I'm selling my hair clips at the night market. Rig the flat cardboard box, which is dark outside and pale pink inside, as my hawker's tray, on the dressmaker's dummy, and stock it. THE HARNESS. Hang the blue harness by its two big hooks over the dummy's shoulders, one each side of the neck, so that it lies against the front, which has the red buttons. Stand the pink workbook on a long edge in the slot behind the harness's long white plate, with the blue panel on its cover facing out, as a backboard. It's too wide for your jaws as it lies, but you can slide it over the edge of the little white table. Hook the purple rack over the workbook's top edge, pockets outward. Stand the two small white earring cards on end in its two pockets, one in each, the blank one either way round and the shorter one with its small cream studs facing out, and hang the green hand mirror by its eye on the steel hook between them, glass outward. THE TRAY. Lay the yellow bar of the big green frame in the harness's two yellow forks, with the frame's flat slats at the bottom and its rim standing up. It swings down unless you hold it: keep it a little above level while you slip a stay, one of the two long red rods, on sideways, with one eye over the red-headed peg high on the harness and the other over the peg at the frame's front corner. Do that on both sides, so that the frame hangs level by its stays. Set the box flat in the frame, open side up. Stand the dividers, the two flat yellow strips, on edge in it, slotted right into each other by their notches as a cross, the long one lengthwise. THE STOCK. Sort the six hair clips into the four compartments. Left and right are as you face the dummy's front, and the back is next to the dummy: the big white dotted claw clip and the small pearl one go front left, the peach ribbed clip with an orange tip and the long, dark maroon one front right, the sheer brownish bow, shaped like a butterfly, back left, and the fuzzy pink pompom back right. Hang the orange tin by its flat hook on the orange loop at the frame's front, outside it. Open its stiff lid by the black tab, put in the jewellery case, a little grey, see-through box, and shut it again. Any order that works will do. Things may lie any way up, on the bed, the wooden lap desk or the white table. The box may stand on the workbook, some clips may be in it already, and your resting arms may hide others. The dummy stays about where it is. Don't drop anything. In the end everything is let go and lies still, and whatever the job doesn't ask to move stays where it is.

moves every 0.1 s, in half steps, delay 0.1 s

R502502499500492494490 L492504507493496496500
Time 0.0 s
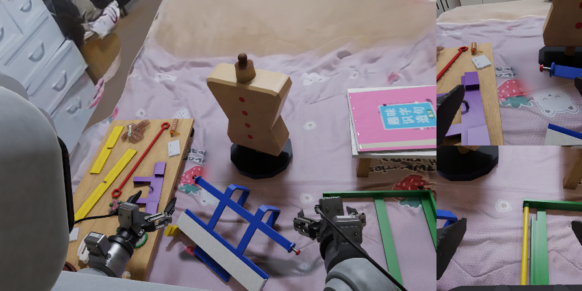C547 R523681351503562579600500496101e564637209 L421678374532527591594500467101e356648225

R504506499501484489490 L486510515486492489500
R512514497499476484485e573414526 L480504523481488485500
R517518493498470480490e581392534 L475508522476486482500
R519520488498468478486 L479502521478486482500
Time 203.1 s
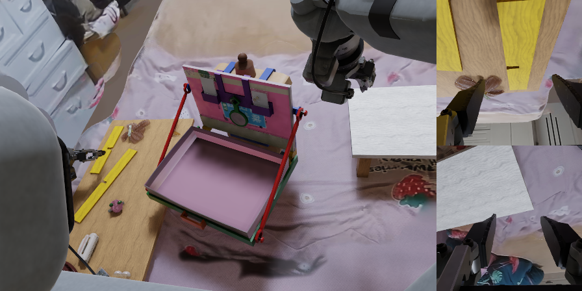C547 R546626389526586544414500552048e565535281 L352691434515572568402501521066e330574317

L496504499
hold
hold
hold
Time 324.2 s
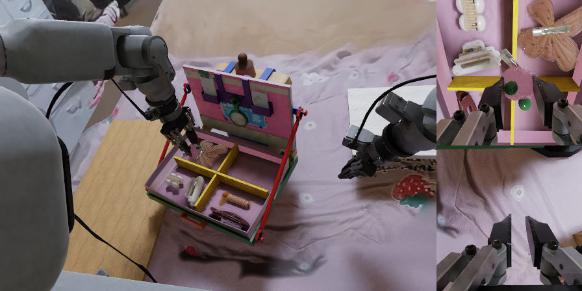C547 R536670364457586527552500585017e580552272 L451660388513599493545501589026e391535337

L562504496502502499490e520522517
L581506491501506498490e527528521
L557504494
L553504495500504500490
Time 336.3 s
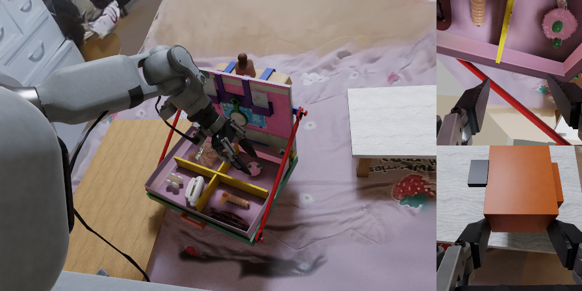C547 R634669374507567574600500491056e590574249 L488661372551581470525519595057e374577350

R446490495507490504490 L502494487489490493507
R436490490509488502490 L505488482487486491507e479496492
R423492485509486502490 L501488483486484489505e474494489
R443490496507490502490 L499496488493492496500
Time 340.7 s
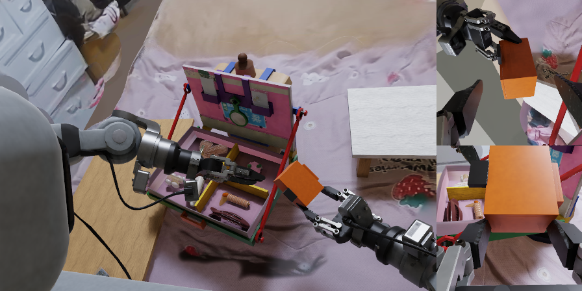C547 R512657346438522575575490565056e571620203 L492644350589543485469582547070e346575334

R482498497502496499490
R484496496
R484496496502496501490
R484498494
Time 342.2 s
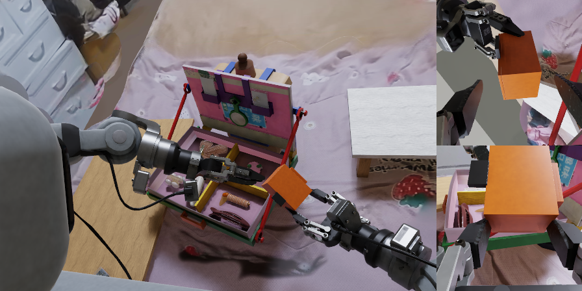C547 R506657345436520574573489567056e571621203 L493644350589543485469582547070e347574335

L529520498
L523514501
L524514503
L523512500
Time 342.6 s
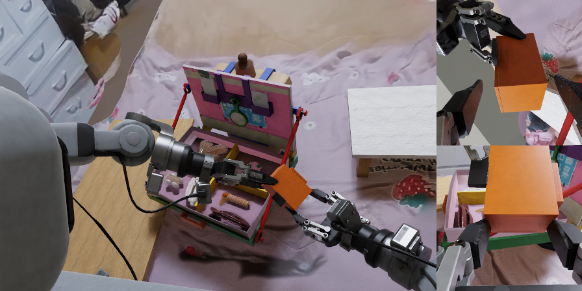C547 R506657345436520574573489567056e571621203 L498647349589544484468583546070e352575339

L513508502498500501500
L509506503
L511506503
L513504500
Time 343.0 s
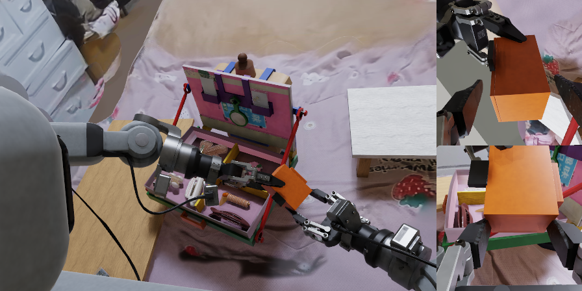C547 R506657345436520574573489567056e571621203 L501649348588544483468583545070e355576341

L513506502
L513506502
L509506503
L505502503500500500460
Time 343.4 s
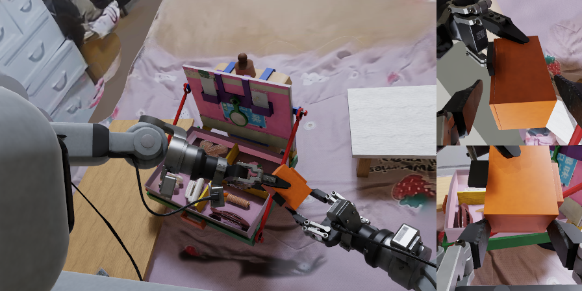C547 R506657345436520574573489567056e571621203 L504650347588544483468583545070e357577343

L502500506500500500460
L501500504500500500460
L501500504500498500460
L501500504500498500460
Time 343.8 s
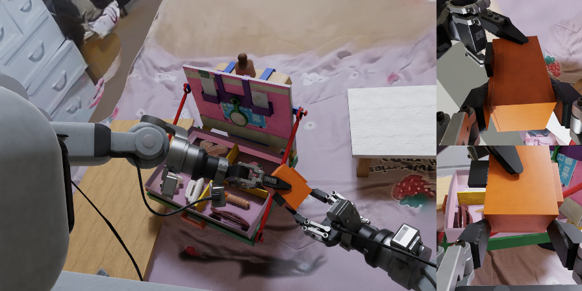C547 R506657345436520574573489567056e571621203 L504650348588544483468583545048e358577343

L501500502500500500460
L501498502
L501498504
L501498504
L499500502
L499500502
L501498502
L501498502
L499500502
L499500502
L501498502
L501498502
L499500502
L499500504
R500500500500498500520 L501498502
R500500500500498500520 L501498502
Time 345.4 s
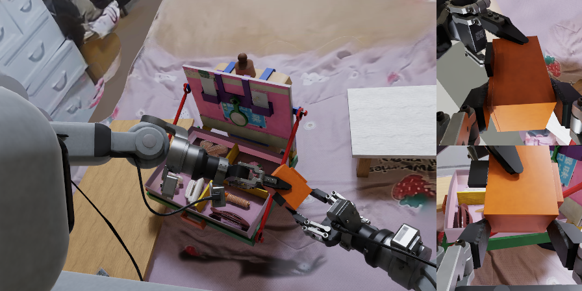C547 R506657345436520574573489567057e571621203 L504650348588544483468583545048e358577343

R502500499500500500518 L499500504
R505500503500502500506 L499500504
R505500503 L501498504
R505500503
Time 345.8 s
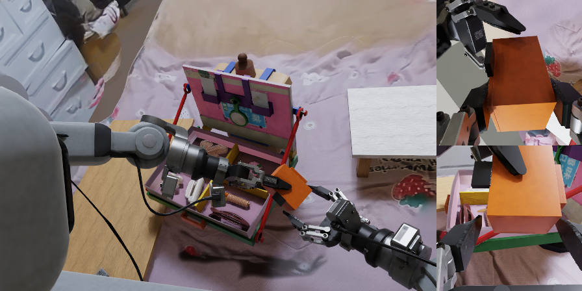C547 R506656344435520573572488568075e571620203 L504650348588544483468583545048e358577343

R505502503
R505502503
R520496482
R537492464
R544492458 L477506486497496497490
R544492458 L454512472494494493490
R529496477 L439522457489496493490
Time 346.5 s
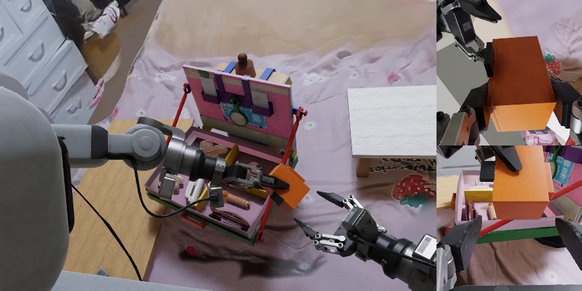C547 R512654337434520573572488568075e568618197 L502650347589542485468584544048e355578341

R515500494 L439520456487496491490
R506502500 L438520460487494491490
R504502501 L435522463487494491490
R502502501 L435522465486494489490
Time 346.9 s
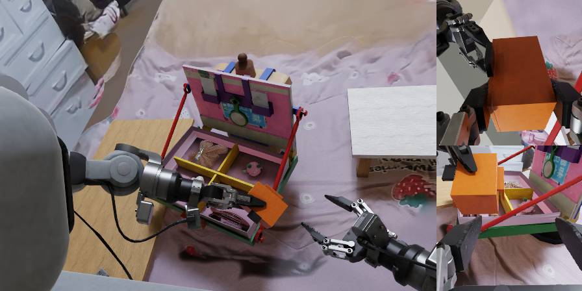C547 R514654335435520573572488568075e566616194 L489654340592535485472589537048e343582333

R502502501 L435522469486494489490
R504502501 L432522474487494491490
R504502501 L431524479487494491490
R504502501 L430524483486492489490
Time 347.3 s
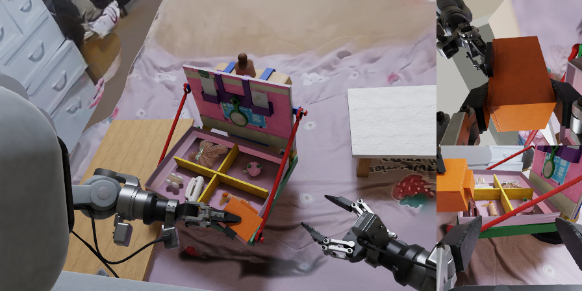C547 R514654335435520573572488568075e566616194 L476658335595526486478593528048e333586323

R504502501 L429528492485492490490
R504502501 L429530498485492490490e481500472
L428530503486492489490e488498481
L426532511487492491490
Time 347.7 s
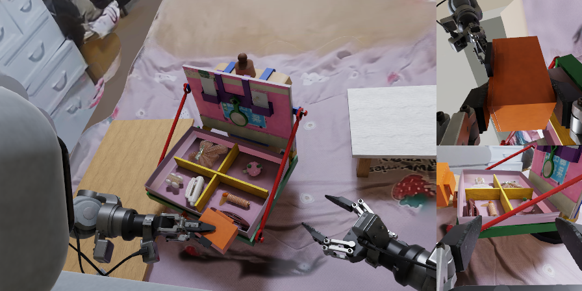C547 R514654335435520573573488568075e566616194 L462661333598516488486597518048e328588315

L428532519485492492490
L428530519485492492490
L436530523487492491490
L447528524489492493490e516500525
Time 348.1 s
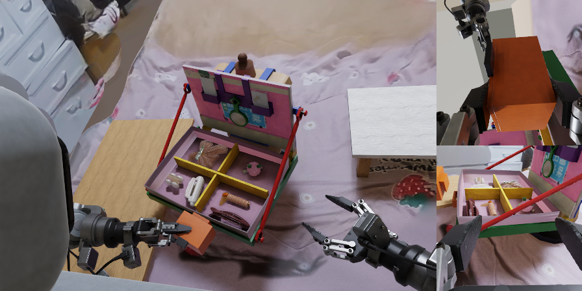C547 R515654335435520573573488568075e566616194 L448666337599507492493599508048e326589313

L458524521492496494490e520496532
L465520515493498498490
L473514514496496499490
L484514511496498499490
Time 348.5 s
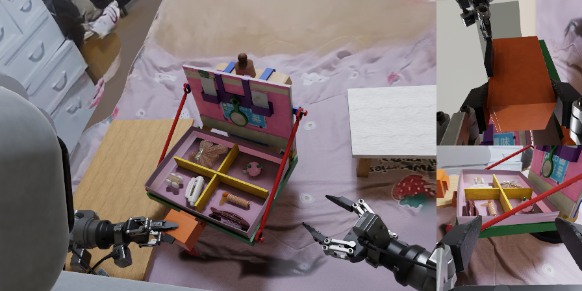C547 R515654335435520573573488567075e566616194 L440670341600503495498600502048e329590318

L491514511e521500529
L495514510e524500532
L495516506499500498490
L494514508
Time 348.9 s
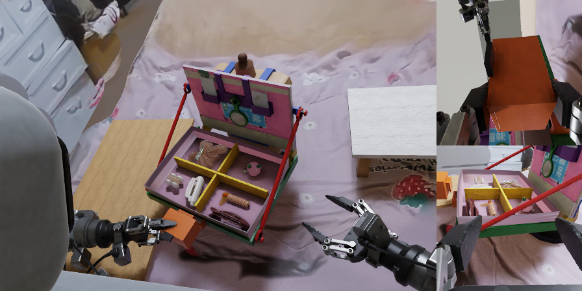C547 R515654335435520573573488567075e566616194 L439672344600501496499600501048e332590321

L496516507
L497508509498498501490
L499504502
Le507498508
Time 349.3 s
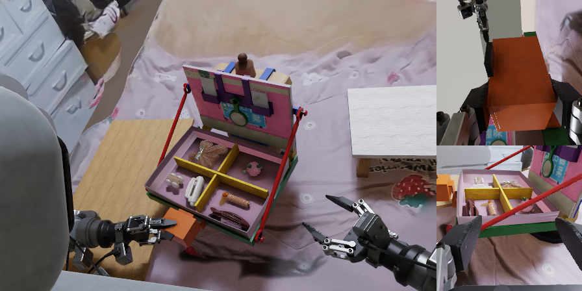C547 R515654335435520573573488567075e566616194 L438674345600501496499600500048e334592323

Le507496508
hold
hold
hold
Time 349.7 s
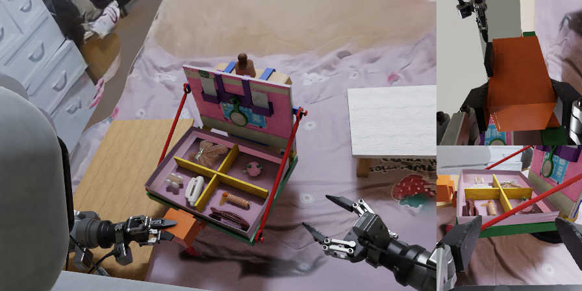C547 R515654335435520573573488567075e566616194 L438674345600501497499600499048e335591324

L504504501
L507510502501502498490
L505518503
L501522504
L501520502
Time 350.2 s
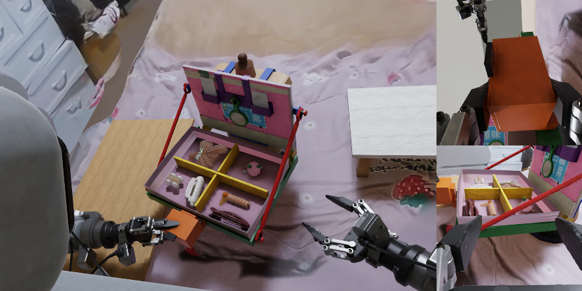C547 R515654335435520573573488567075e566616194 L439676345600500496500600500048e337593326

L500518500
L500514500e515502516
L500514500e518502518
L500516500
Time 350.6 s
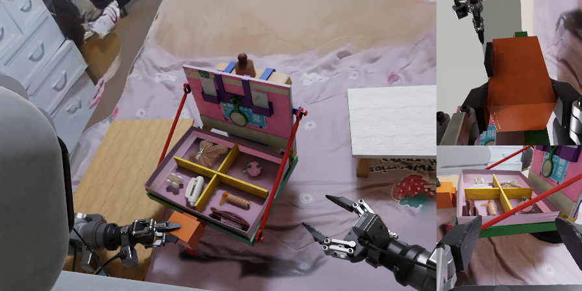C547 R515654335435520573573488567075e566616194 L440679345600500496500600500048e339595329

L498516501
L498510501
hold
hold
